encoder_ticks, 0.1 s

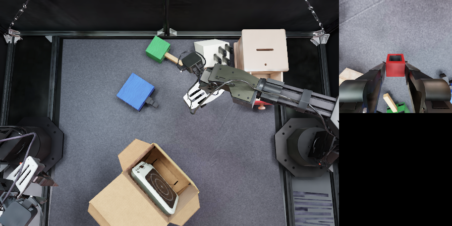R joints -24 7 10 1 70 31, 156 -118 112, -2 -1 -100, -57 82 0, 27. L joints -38 -50 41 1 71 -3, -121 308 230, -28 -37 -89, 82 -57 -2, 41. Camera -3 -1 857, 14 0 -99, 0 -100 0
1771,2132,2160,2059,2849,2396,27,1618,1484,2519,2055,2852,2019,41

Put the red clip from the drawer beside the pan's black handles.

1807,2176,2091,2059,2856,2376,0,1620,1499,2518,2057,2853,2020,41
